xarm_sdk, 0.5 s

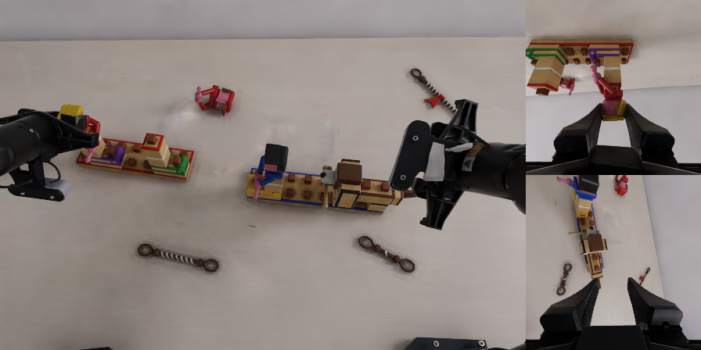R 279 -221 202, 55 16 -82, 82 -28 50, 47. L 392 320 156, 75 -12 -65, 18 98 4, 36. Camera -4 8 698, 47 -1 -88, -2 -100 0
right.set_servo_cartesian([278.8, -221.3, 201.8, 148.7, -16.4, 81.0])
right.set_gripper_position(405)
left.set_servo_cartesian([391.5, 320.4, 155.7, 176.9, 49.6, 167.1])
left.set_gripper_position(311)

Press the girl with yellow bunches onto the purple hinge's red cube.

right.set_servo_cartesian([278.7, -221.3, 201.6, 148.8, -16.4, 81.0])
right.set_gripper_position(410)
left.set_servo_cartesian([391.3, 321.2, 151.8, 177.0, 49.8, 167.2])
left.set_gripper_position(0)
